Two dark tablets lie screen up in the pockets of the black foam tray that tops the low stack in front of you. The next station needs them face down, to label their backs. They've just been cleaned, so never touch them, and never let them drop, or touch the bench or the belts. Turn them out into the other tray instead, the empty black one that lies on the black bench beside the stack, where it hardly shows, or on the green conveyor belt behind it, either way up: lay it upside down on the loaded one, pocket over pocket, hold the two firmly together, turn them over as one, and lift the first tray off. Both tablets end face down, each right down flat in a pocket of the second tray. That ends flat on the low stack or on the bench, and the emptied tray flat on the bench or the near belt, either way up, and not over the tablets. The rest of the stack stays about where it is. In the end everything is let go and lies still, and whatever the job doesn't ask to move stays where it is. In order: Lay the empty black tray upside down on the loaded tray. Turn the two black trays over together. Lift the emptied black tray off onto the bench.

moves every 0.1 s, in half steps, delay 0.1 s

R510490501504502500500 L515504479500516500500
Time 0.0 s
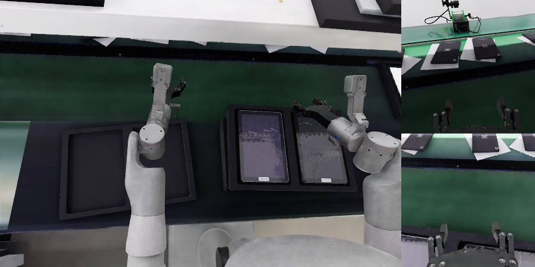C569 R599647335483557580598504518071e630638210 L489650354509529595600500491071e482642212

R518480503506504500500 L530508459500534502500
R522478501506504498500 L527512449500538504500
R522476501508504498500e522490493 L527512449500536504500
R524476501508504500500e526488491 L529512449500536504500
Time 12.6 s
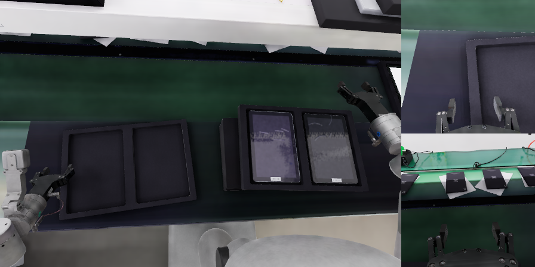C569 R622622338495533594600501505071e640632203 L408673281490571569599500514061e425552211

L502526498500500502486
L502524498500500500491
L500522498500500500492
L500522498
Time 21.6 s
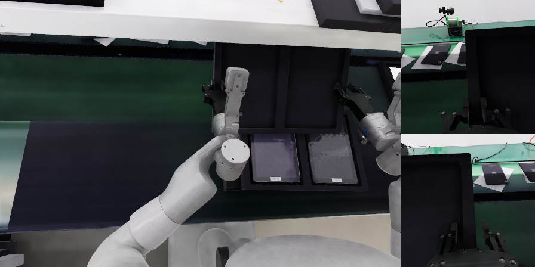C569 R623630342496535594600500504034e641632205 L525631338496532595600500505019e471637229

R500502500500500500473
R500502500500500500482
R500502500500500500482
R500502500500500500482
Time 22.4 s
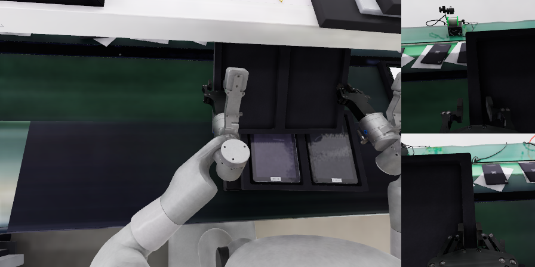C569 R623631342496535594600500504019e641632205 L525630338496532595600500505039e471637228

L477472483500504498500e493504476
L455472482498508496500e470496462
R502496498 L433482485496514492509
R504496494504500500490 L429488488497520490509
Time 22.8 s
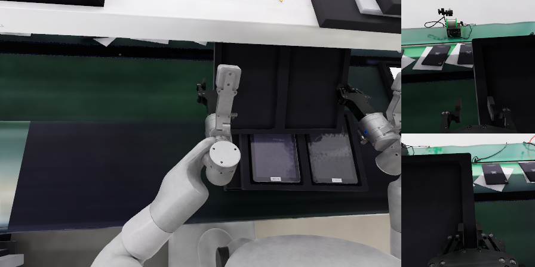C569 R623631342496535594600500504019e641632204 L520625335502533594600497499043e467637223

R502496494 L448496493500510496506
R511492485508500500490 L474500493498516494508
R519484475516500501490 L493504490495528486507
R526486461518500501490 L487500489497530486511
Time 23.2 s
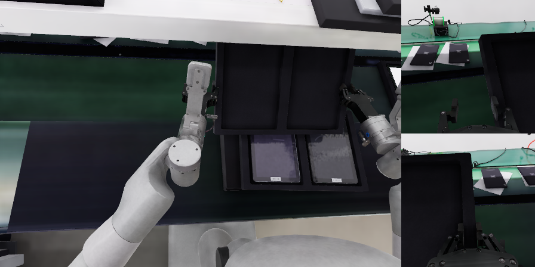C569 R625629340496529596600500504019e641631200 L514624333519534592598488484054e453630216

R528488455520500501490 L495504488495532486508
R532488456520500499490 L497508488495530488510
R532492456520500501490 L499506488495530486507
R530490456520502501490 L503508486495530484505
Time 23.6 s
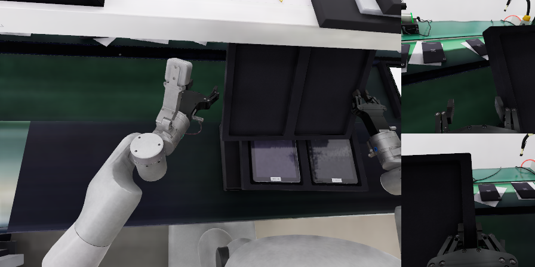C569 R630624332495512599600500505019e639627187 L515623330545532583589476461066e442621211

R532492456520502501490 L501508488495530486500
R532490456520500501490 L503508486493532486500
R534490458520502501490 L505504488495532484500
R528494465516502501490 L507502490497530484500
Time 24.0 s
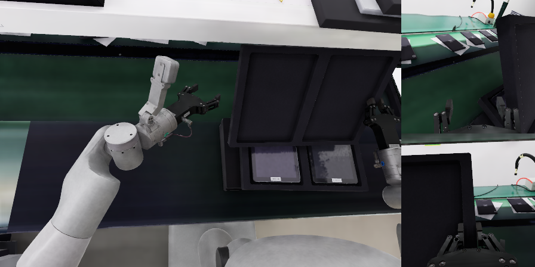C569 R636620324495496600600500505019e635623177 L517624326568528568573464442069e437615211

R521496473512502501490 L509504488495530484500
R513498487506500502490 L511502489495532484500
R506500494 L513502489495532486500
R504500498 L519500489495530486500
